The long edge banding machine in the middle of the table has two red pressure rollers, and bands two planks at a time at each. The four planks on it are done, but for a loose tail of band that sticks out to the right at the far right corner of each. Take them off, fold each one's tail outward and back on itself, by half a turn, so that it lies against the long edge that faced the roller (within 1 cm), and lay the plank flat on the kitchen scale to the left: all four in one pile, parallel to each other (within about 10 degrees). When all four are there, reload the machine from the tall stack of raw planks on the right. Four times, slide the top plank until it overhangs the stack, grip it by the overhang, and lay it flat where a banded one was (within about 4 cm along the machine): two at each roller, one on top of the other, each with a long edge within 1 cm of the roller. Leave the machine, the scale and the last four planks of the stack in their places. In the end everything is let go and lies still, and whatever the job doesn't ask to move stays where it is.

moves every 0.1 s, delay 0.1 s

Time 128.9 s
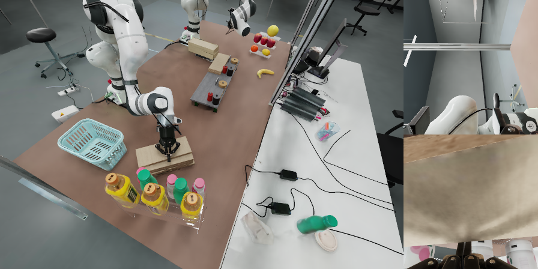C554 R471693344510566425599503515007e416568450 L565633665472505596502600496073e515575663

R492489513492491511536
R487496523488487516528
R487494529485483520520
R484491535482481522511
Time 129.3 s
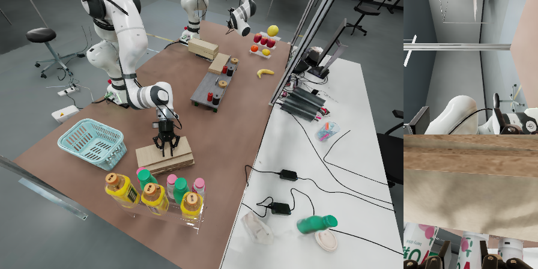C554 R469689351510557419592525529041e413564456 L565633665472505596502600496073e515575663

R482492535482481523500
R483493535482480523500
R483492534482480523500
R483492532482481522500
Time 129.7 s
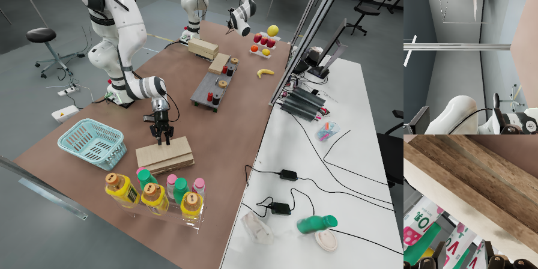C554 R463686365519540410565563542048e408559464 L565633665472505596502600496073e515575663

R484493531483482521500
R490501522485486519500
R493509514485489517500
R499521506482491518500
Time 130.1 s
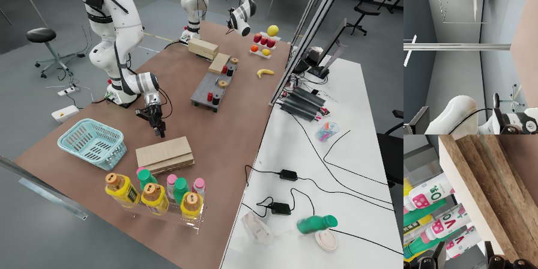C554 R457685376530526408532588535048e407558468 L565633665472505596502600496073e515575663

R500529505479491519500
R501525501483494515500
R502517498488496511500
R506505486493499508500
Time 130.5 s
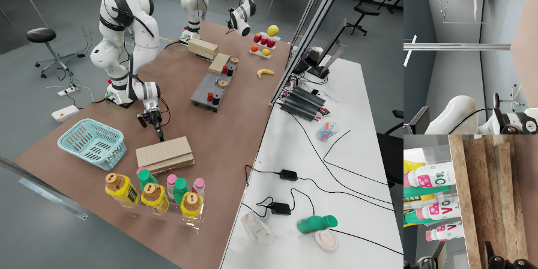C554 R457695378537511408505599514048e428570467 L565633665472505596502600496073e515575663

R508501478495499505500
R510500475497500503500
R508500477498500503500
R505500488
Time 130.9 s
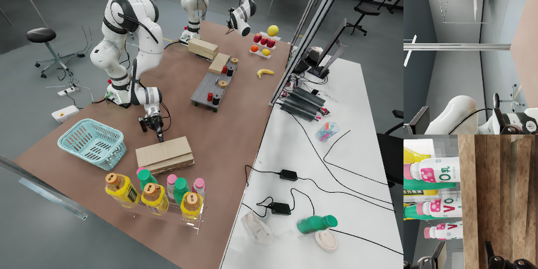C554 R460696370537507407498600506048e432575465 L565633665472505596502600496073e515575663

R502501496
R499502501
hold
hold
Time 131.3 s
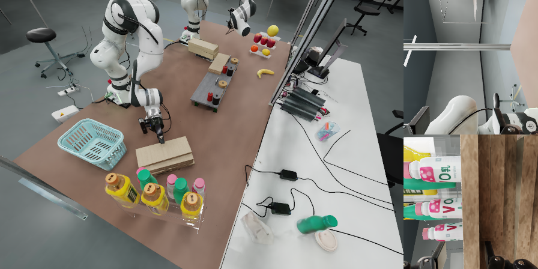C554 R461696368537507407497600506048e433575464 L565633665472505596502600496073e515575663

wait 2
R500500500500500500460
R500499500500500500460
R500499500500500500460
R500500500500500500464
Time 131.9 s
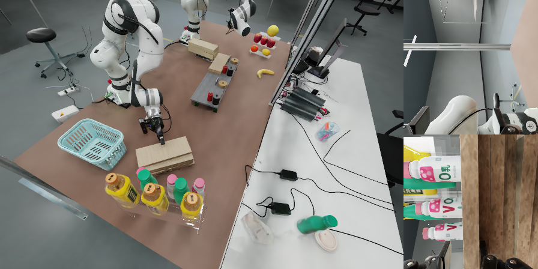C554 R461696368537507407497600506031e433575464 L565633665472505596502600496073e515575663

R500499500500500500473
R500499500500500500482
R501488502500499500482
R503478503500499500482
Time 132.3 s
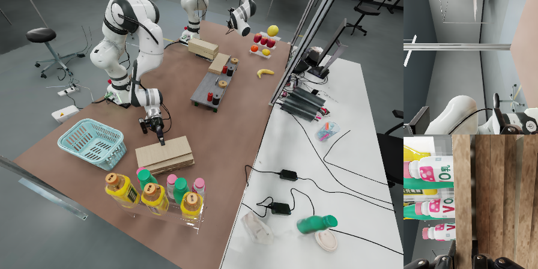C554 R461695368537507407497600506018e431574465 L565633665472505596502600496073e515575663

R511468515500497500490
R519469526500495500490
R527468538500493500490
R527467540500493500490
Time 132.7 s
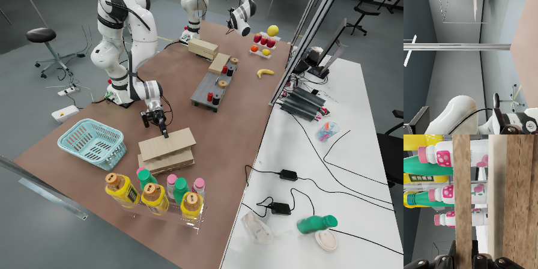C554 R467684376543507410497600506018e421565469 L565633665472505596502600496073e515575663

R526470544500492500490
R524476547499492500490
R522486552499491500490
R521490554499491500490
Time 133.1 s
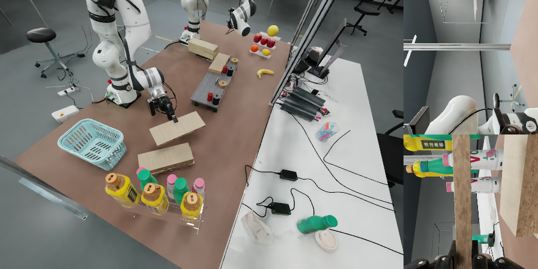C554 R479674395554508416496600507018e408557475 L565633665472505596502600496073e515575663

R518495556499490500490
R517497555499491499490
R517499556499491499490
R517499556499491499490
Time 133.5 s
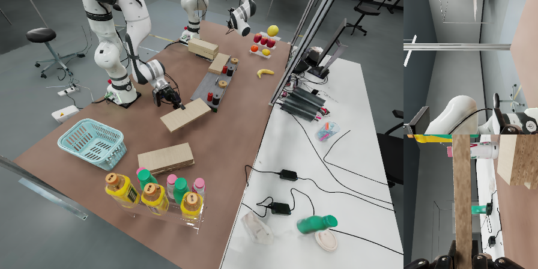C554 R487673419566508425495600506018e404555481 L565633665472505596502600496073e515575663

R517498555499490500490
R517498555499491500490
R518498556500491500490
R518499557500491499490
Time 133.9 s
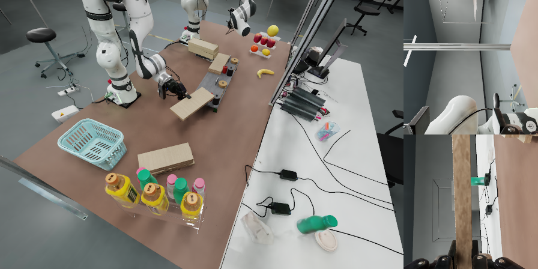C554 R495674443576508436494600505018e405555487 L565633665472505596502600496073e515575663

R518499555499490499490
R518500554499491499490
R518501555499491500490
R518501556499491500490
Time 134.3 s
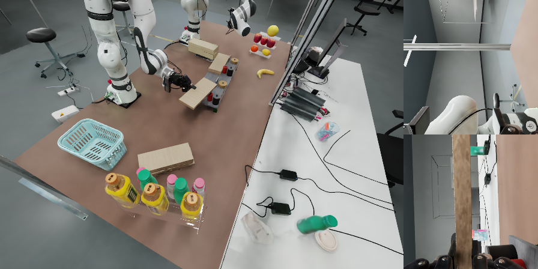C554 R502674466585507448494600504018e406556493 L565633665472505596502600496073e515575663

R513509555500491500490
R509516554500492499490
R501527549500494499490
R497533546499496499490
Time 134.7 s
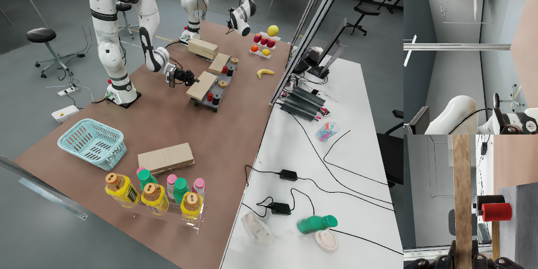C554 R507680490591508460493600503018e412560500 L565633665472505596502600496073e515575663

R493536539499497499490
R494532536500497498490
R496526520
R499520508
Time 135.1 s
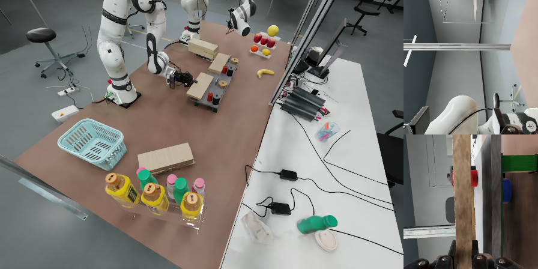C554 R504695506593508465493600503018e424571511 L565633665472505596502600496073e515575663

R501508499
Re499502505
Re496498503
hold
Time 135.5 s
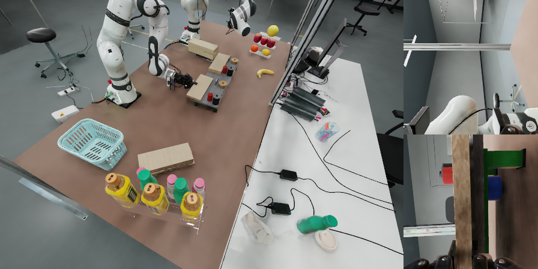C554 R504698507593507465494600502018e427575514 L565633665472505596502600496073e515575663

hold
hold
hold
R500499500500500500528
R501499500500500500528
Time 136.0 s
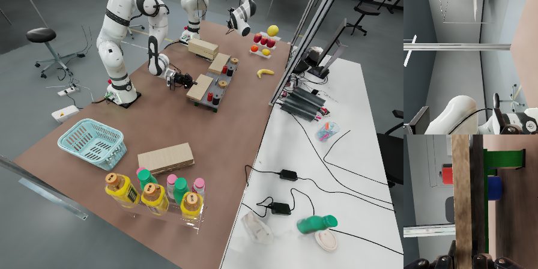C554 R504698507593507464494600503018e426575515 L565633665472505596502600496073e515575663

R500499500500500500528
R500501500500500501520
R491501503500500501511
R483501507
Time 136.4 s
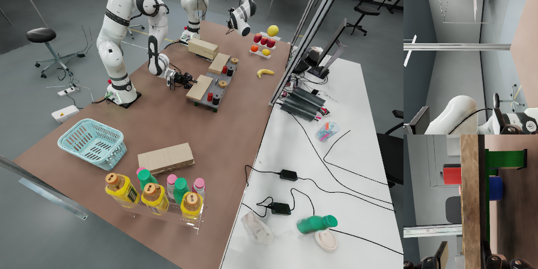C554 R504698507593507464493600503045e426575515 L565633665472505596502600496073e515575663

R478500509
R480500508
R490491503
R498482500
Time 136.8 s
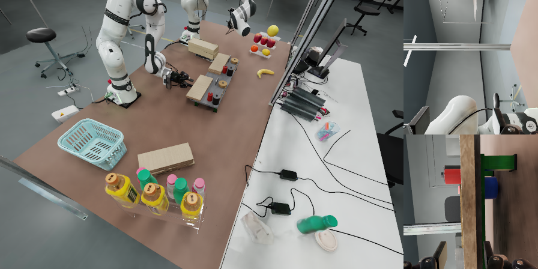C554 R497698510593507464493600503046e423574517 L565633665472505596502600496073e515575663

R507483497
R510493495
R514501495
R516503495
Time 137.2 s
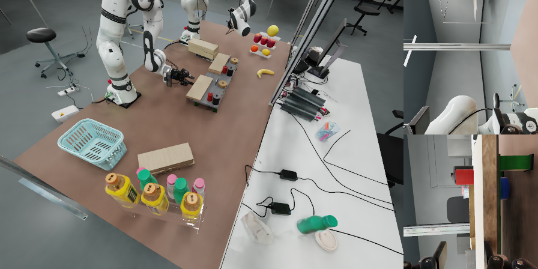C554 R499692508593507464493600503046e420569513 L565633665472505596502600496073e515575663

R516503495
R517503494
R516502495
R516502495
